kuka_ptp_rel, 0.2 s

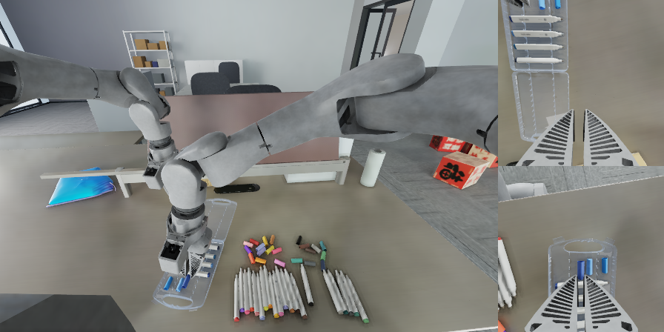R joints 12 1 -112 -97 10 -14 57, 89 199 45, 3 16 -99, 14 98 16, 10. L joints -25 45 124 -75 37 -64 -33, 312 276 106, 12 -2 -99, 15 99 0, 17. Base. Camera -241 25 568, 87 2 -50, 1 -100 -1

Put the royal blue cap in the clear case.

R: PTP_REL {A1 0.32, A2 0.49, A3 -0.46, A4 0.23, A5 0.40, A6 0.00, A7 -0.58}
R: GRIP(5.8)
L: GRIP(16.3)
